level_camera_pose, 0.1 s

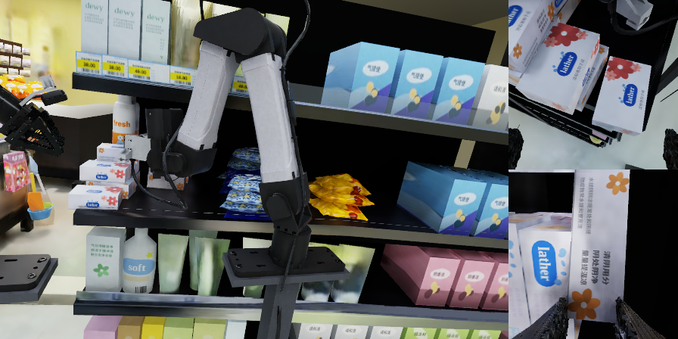R -201 163 764, -20 9 98, -3 -100 8, 32. L -400 161 627, 67 65 36, 48 -1 -88, 94. Camera 282, 3 24 97, 99 -14 0
R450541441480509598497400508032 L400540407567565536548499412094

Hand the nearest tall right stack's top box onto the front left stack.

R449540441478508597498400507028
